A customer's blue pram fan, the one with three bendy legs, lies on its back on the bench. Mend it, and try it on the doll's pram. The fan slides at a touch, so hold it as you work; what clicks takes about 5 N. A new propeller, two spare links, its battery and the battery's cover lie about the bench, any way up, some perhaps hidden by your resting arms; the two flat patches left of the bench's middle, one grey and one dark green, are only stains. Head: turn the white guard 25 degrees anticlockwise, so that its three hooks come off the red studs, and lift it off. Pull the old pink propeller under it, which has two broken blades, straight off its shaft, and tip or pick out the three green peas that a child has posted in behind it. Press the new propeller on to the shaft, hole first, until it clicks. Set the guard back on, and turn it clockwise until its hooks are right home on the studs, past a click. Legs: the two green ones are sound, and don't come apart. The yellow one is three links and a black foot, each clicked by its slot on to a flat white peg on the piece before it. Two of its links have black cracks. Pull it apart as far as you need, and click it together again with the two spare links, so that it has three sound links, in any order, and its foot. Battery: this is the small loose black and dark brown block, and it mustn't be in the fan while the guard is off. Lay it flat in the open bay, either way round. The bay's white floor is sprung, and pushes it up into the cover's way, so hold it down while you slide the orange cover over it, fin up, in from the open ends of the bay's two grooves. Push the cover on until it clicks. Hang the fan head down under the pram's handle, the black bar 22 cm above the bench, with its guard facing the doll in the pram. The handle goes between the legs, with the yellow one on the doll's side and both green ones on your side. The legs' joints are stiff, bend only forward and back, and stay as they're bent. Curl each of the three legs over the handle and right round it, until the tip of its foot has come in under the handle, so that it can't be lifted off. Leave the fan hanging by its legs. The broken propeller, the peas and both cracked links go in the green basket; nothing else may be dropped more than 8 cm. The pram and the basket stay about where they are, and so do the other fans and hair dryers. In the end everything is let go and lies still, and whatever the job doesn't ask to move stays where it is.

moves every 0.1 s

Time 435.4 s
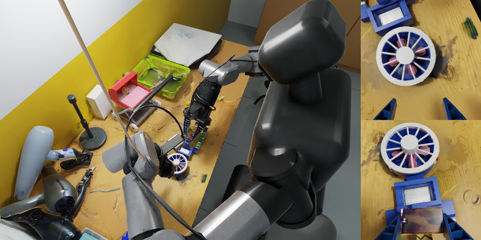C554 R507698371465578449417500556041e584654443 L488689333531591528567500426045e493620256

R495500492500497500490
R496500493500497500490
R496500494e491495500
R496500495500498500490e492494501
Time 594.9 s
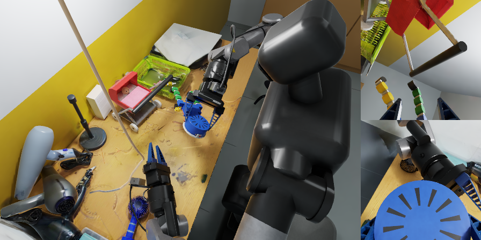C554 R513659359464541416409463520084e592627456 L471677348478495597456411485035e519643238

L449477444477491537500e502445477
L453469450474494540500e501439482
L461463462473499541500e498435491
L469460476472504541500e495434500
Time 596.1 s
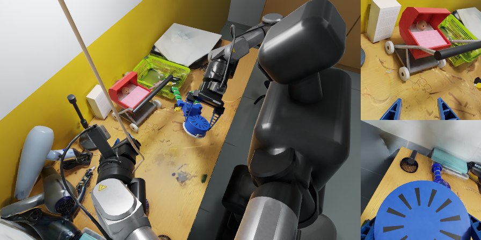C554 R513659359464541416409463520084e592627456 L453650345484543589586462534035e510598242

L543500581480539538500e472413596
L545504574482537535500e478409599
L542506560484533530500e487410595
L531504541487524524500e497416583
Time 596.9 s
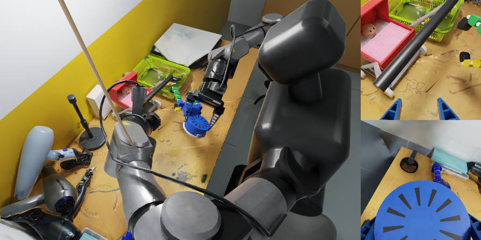C554 R513659359464541416409463520084e592627456 L468652368501556583600500499035e499587259

Le511453539
R503505498502498500490e497500500
R512517493509492501490e489499498
R522533491518484501490e478497496
R527544495526478502490e469493494
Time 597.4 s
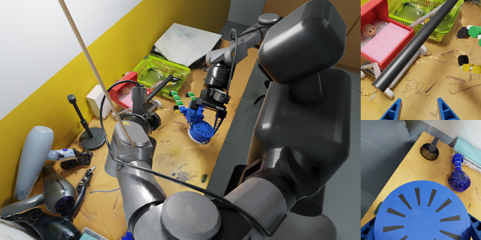C554 R520670357477557421409460497084e586626455 L468652368501556583600500498035e499587259

R524551508533477503490e464488491
R516551523537478504490e462484489
R506543535537480506490e464481487
R496532541534484506490e469481487
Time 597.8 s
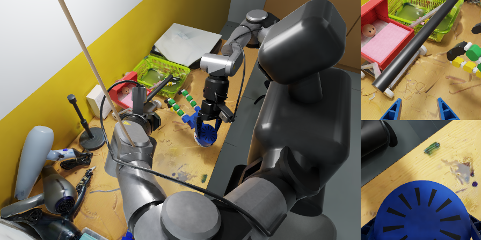C554 R525690369492589456419468451084e573621451 L468652368501556583600500498035e499587259

R492519538528489506490e476483488
R492508525518494504490e486489492
R497502509507498502490e494495497
hold
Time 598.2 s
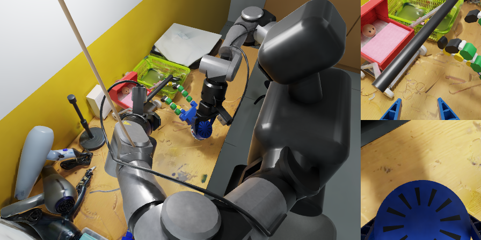C554 R522693377489596475424476439084e567617448 L468652368501556583600500498035e499587259

hold
hold
hold
hold
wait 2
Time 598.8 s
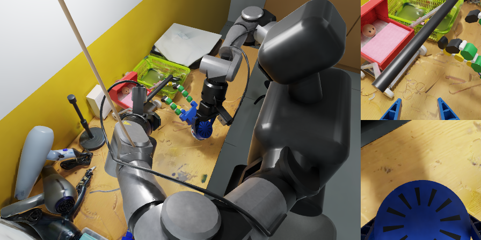C554 R522693377489596475424476439084e567617448 L468652368501556583600500498035e499587259

R495500504501500501490 L500500500500500500534
R490500507502500502490 L500500500500500500534
R486500508502500503490 L500500500500500500520
R485500508502501503490
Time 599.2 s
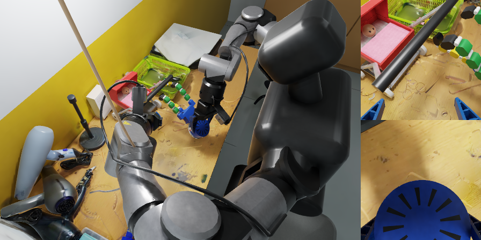C554 R519693380486597478425475438084e567616448 L468652368501556583600500498068e499588259

R486500507502501503490 Le498508496
R486500507502500504490 Le498510495
R486501508502500504490
R486502508502501504490
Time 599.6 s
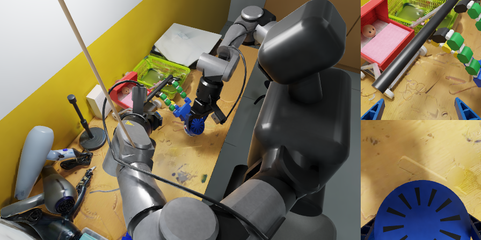C554 R514693383481596481427473437084e566616448 L468652368501556583600500498068e499590258

R486502509503501504490
R487502508503501503490e498496499
R491501505 Le498508496
R490502506502501503490 Le498510496
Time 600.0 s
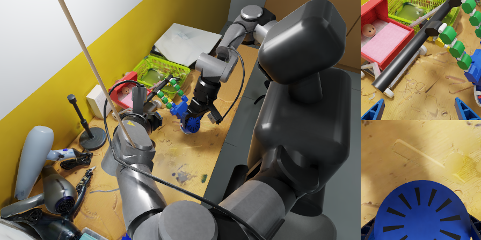C554 R510694386477596484428472437084e566615447 L468652368501557582600500498068e499591257

R487504507503500505490
R487505507503500505490
R488505508503501505490
R488506508503501505490
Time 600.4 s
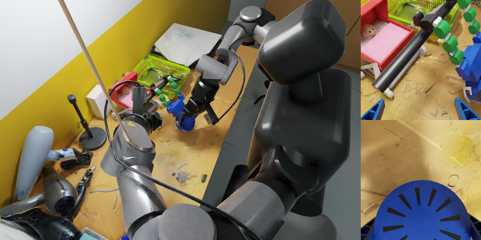C554 R504695389469594489430469435084e566616447 L468652368501556583600500498068e499592257

R490506507503500504490
R490505507503500504490
R488504508503501505490
R488504508503501505490 Le499506498
